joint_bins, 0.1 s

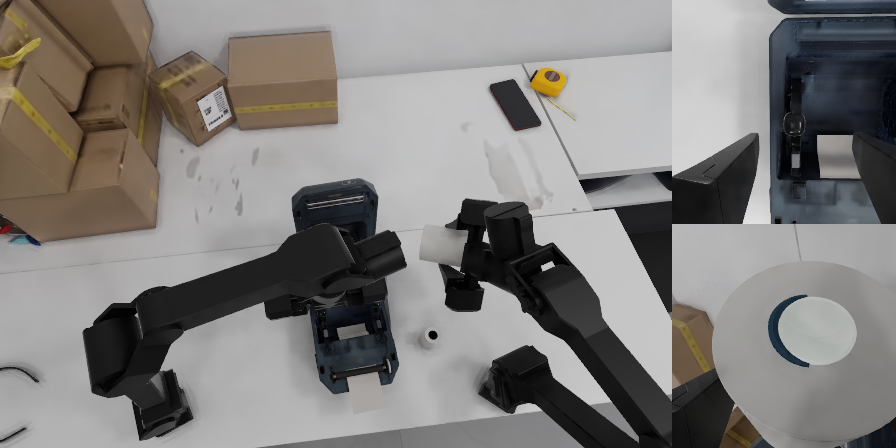R joints -33 45 38 -39 -4 115, 232 -214 171, 63 29 -72, -77 17 -61, 64. L joints -5 102 94 -81 -12 -76, 149 14 171, 19 5 -98, 12 -99 -3, 49. Camera -81 3 851, 48 -2 -88, -6 -100 -1

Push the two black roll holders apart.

128 128 129 126 126 128 147 128 123 123 130 127 130 148
